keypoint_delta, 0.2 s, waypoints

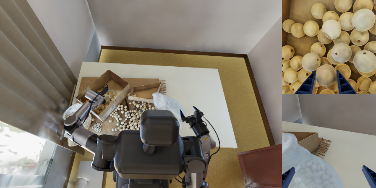R 356 1079 429, -27 28 92, 96 -2 29, 101. L -355 1248 584, -10 92 39, 83 29 -48, 28. Camera 1315, 1 89 46, 100 -1 0

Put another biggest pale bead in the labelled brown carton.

L501494500512505492488497506
